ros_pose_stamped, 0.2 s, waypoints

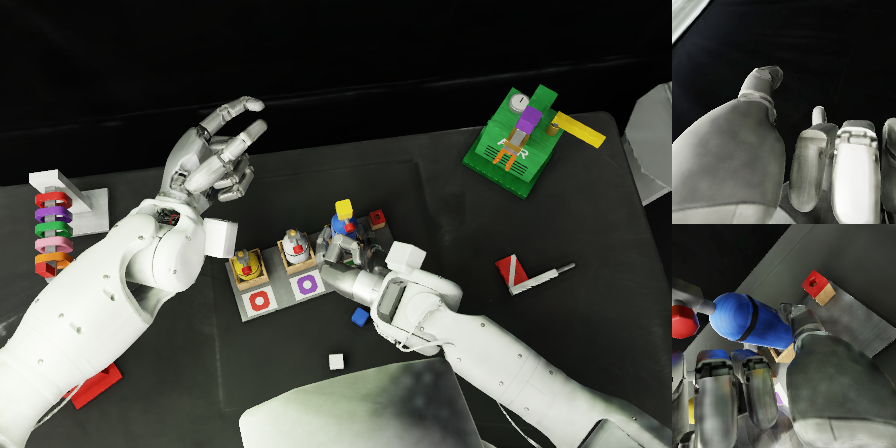R 487 -49 66, 96 -8 -27, -9 -100 0, 38, tips -55 -71 200, -52 -120 200, -27 -76 100, -7 -79 93, 14 -82 85. L 567 52 323, 22 -93 29, 79 0 -61, 55, tips -52 64 198, -50 128 198, -26 77 98, -6 78 94, 16 80 88. Camera 170 25 1028, 32 -6 -94, -18 -98 0
right_pose: {position: {x: 0.4871, y: -0.0494, z: 0.0662}, orientation: {x: 0.796, y: -0.035, z: 0.604, w: 0.025}}
right_gripper: {position: 0.0385}
right_thumb: {thumb_x: -0.0545, thumb_y: -0.0712, thumb_z: 0.2003}
right_index: {index_x: -0.0523, index_y: -0.1203, index_z: 0.2002}
right_middle: {middle_x: -0.0274, middle_y: -0.0760, middle_z: 0.0998}
right_ring: {ring_x: -0.0070, ring_y: -0.0787, ring_z: 0.0926}
right_little: {little_x: 0.0139, little_y: -0.0820, little_z: 0.0845}
left_pose: {position: {x: 0.5668, y: 0.0522, z: 0.3228}, orientation: {x: 0.187, y: 0.565, z: -0.684, w: 0.423}}
left_gripper: {position: 0.0545}
left_thumb: {thumb_x: -0.0520, thumb_y: 0.0635, thumb_z: 0.1980}
left_index: {index_x: -0.0503, index_y: 0.1284, index_z: 0.1985}
left_middle: {middle_x: -0.0258, middle_y: 0.0772, middle_z: 0.0985}
left_ring: {ring_x: -0.0055, ring_y: 0.0783, ring_z: 0.0940}
left_little: {little_x: 0.0159, little_y: 0.0804, little_z: 0.0882}

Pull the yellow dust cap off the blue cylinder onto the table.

right_pose: {position: {x: 0.4873, y: -0.0495, z: 0.0659}, orientation: {x: 0.796, y: -0.035, z: 0.604, w: 0.025}}
right_gripper: {position: 0.0000}
right_thumb: {thumb_x: -0.0546, thumb_y: -0.0709, thumb_z: 0.2004}
right_index: {index_x: -0.0522, index_y: -0.1201, index_z: 0.2002}
right_little: {little_x: 0.0139, little_y: -0.0819, little_z: 0.0846}
left_pose: {position: {x: 0.5562, y: 0.0425, z: 0.3087}, orientation: {x: 0.321, y: 0.605, z: -0.599, w: 0.414}}
left_gripper: {position: 0.0567}
left_thumb: {thumb_x: -0.0519, thumb_y: 0.0637, thumb_z: 0.1980}
left_index: {index_x: -0.0502, index_y: 0.1280, index_z: 0.1984}
